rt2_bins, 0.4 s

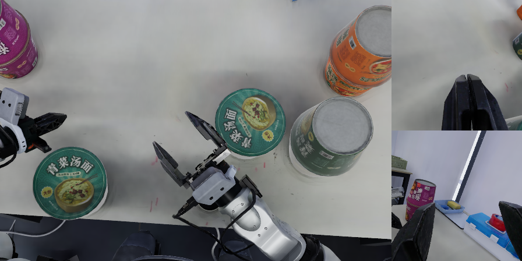R 256 26 300, 64 72 25, 63 -69 36, 62. L 322 265 99, 60 -62 -50, -41 -78 48, 0. Camera 73 -21 993, 26 2 -96, 9 -100 0

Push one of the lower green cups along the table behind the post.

0 155 52 120 119 112 50 60 141 114 131 136 116 119 255
